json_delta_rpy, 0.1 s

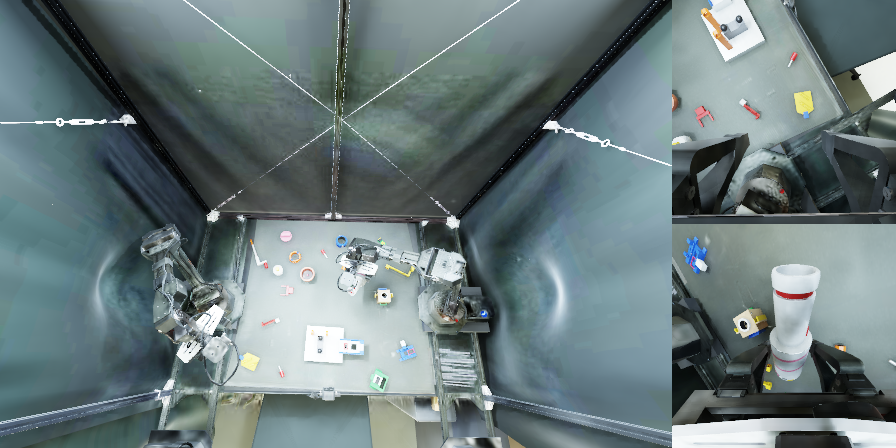R 111 -121 102, -34 -18 -92, 39 87 -31, 52. L -147 332 334, -14 -29 -95, -86 51 -3, 64. Camera -196 16 1252, 43 -2 -90, 1 -100 3

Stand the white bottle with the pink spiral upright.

{"right": {"position": {"x": -7.1, "y": 6.5, "z": 2.0}, "rotation": {"roll": 0.9, "pitch": 3.8, "yaw": 1.1}, "grip": 0.66}}
